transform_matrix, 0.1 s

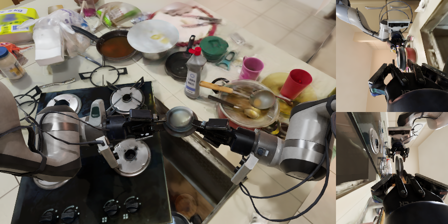R 471 -69 188, 34 94 0, -1 1 100, 20. L 475 29 192, 17 -99 -1, 0 1 -100, 50. Camera 148 2 748, 55 2 -84, 4 -100 0
right matrix: -0.939 -0.005 0.345 0.471 0.345 0.007 0.939 -0.069 -0.007 1.000 -0.005 0.188; gripper: 0.020
left matrix: -0.985 -0.005 0.170 0.475 -0.170 0.011 -0.985 0.029 0.003 -1.000 -0.011 0.192; gripper: 0.050

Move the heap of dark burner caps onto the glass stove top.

right matrix: -0.939 -0.005 0.344 0.472 0.344 0.006 0.939 -0.069 -0.006 1.000 -0.004 0.189; gripper: 0.000
left matrix: -0.985 -0.006 0.173 0.479 -0.173 0.001 -0.985 0.027 0.006 -1.000 -0.002 0.187
